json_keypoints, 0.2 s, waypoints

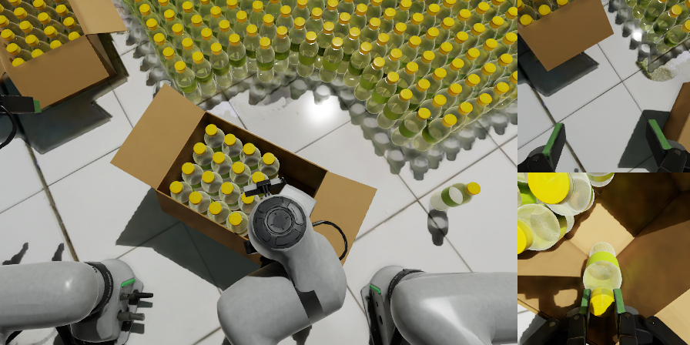R 113 -64 169, 0 -1 -100, 29 -96 1, 30. L 343 445 370, 44 -2 -90, 3 -100 4, 90. Camera 57 -47 925, 28 3 -96, 2 -100 -3
{"right": {"points": [113.3, -62.9, 289.4, 105.9, -40.4, 169.2, 120.4, -88.1, 169.7]}, "left": {"points": [290.4, 447.7, 477.7, 345.0, 390.3, 372.1, 341.3, 500.5, 367.9]}}

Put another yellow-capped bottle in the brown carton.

{"right": {"points": [112.1, -65.0, 288.6, 107.7, -54.5, 168.5, 115.0, -77.9, 168.7]}}
